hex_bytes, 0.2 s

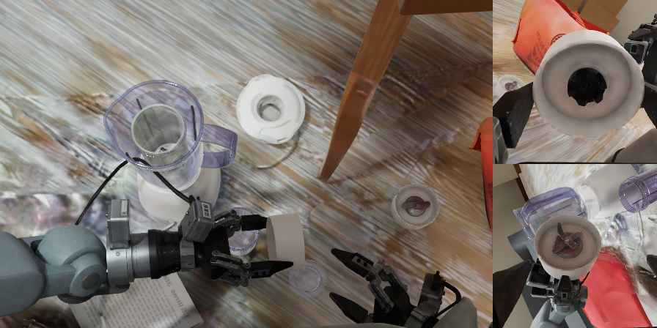R 119 913 109, -73 38 56, 7 86 -50, 101. L 52 916 152, 99 11 11, 15 -57 -81, 82. Camera 1218, 0 96 28, 100 0 0

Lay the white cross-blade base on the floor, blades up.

7CC73D7D38187DF946010800800800800800800517
